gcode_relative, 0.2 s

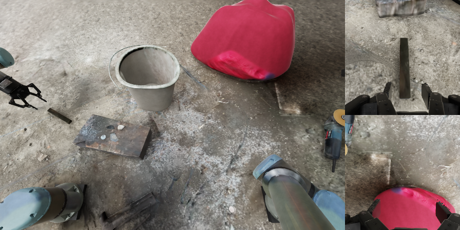R 371 -542 422, 45 1 -89, 0 100 2, 87. L 458 724 77, -28 -52 -81, -88 47 0, 51. Camera 70 -2 765, 43 1 -90, 1 -100 -1

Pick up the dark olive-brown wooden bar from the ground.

T2 G91 G1 X-1.0 Y-3.4 Z-13.8 A0.0 B0.0 C0.0 S51.2
